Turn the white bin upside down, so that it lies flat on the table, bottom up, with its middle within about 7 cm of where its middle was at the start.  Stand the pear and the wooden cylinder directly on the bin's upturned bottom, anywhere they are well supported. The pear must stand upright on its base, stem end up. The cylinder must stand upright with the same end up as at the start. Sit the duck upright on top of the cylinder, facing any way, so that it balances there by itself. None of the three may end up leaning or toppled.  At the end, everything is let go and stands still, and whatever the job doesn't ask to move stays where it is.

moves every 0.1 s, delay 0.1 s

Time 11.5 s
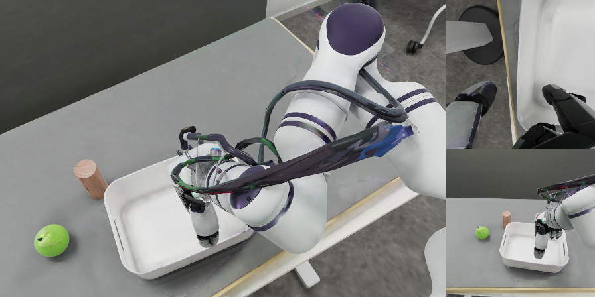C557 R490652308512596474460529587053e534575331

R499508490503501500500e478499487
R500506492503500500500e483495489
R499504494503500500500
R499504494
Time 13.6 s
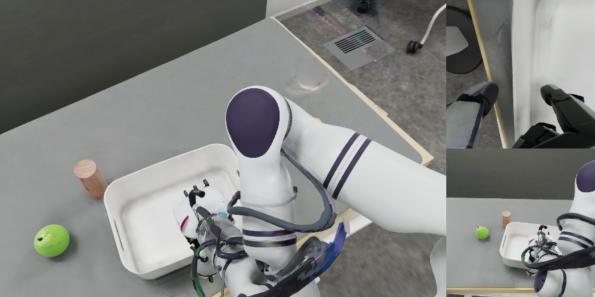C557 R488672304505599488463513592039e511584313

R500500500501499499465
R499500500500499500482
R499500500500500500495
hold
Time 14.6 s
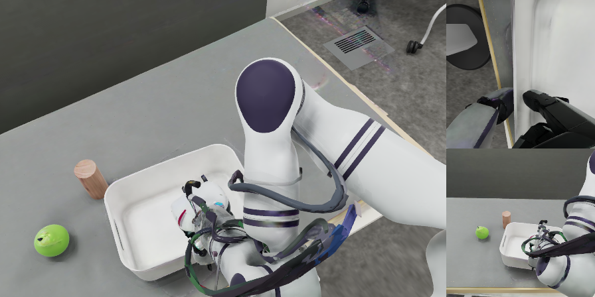C557 R490664304513597479462524589003e518572318

R490444513485508497500
R487443516484510498500
R483447520485512499500e543470509
R482452524486514499500e529479503
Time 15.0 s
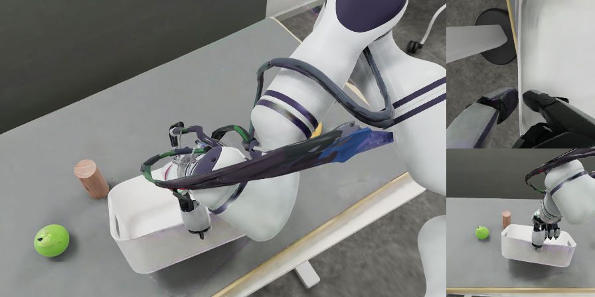C557 R487643309518589458473545585002e535557326

R485470517486515499500
R490485509485515500500
R497494504484513498500
R497495505484514498500
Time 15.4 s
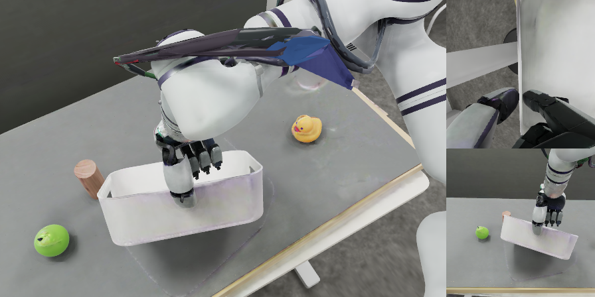C557 R484635314510578438489563577002e542554328

R497497503490509499500
R499499502497503500500
hold
hold
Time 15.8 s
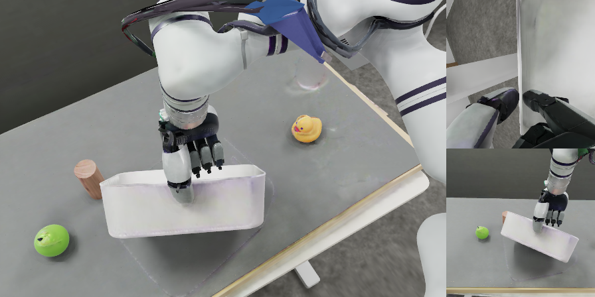C557 R483634315506572431495569572002e543557330

hold
R498498501493505500500
R498496503487510500500
R498496505484513500500
R498496504484513500500
R496499502484513501500
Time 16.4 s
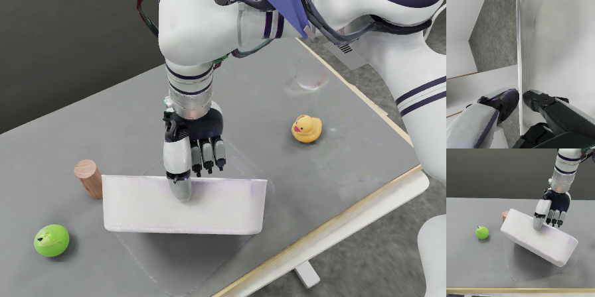C557 R482632316495557418504582557002e545561332

R496501500483513502500
R495500500483513503500
R494499501484513503500
R493498502484512504500
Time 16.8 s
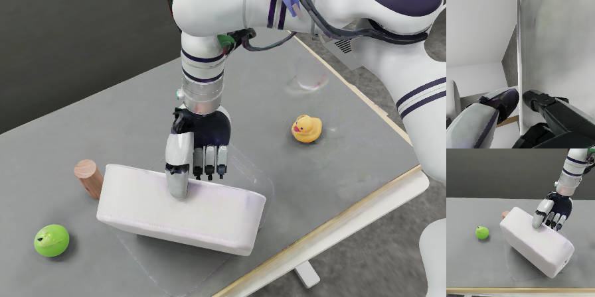C557 R480632316477537410509593535002e549567334

R494498502484512505500
R494498502484513505500
R494498501485512505500
R494498501485512507500
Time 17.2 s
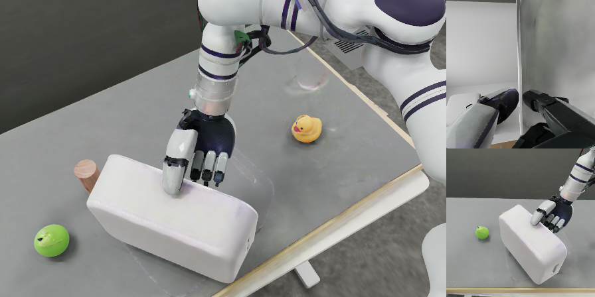C557 R478631316461515409506599513002e554573336

R494498501485513507500
R494499502485513507500
R494499501485512508500
R494500501486512509500
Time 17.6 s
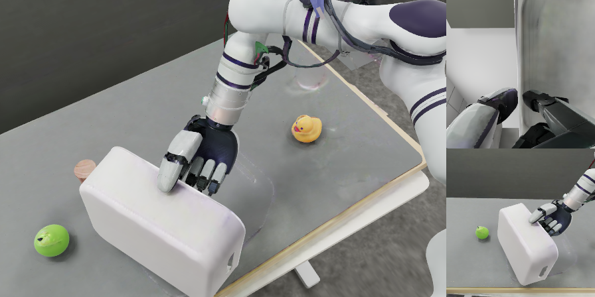C557 R475631317445491417495600493002e562580337

R495502501487512510500
R497504501486510511500
R498506501485508511500
R499506501490505506500e504511499
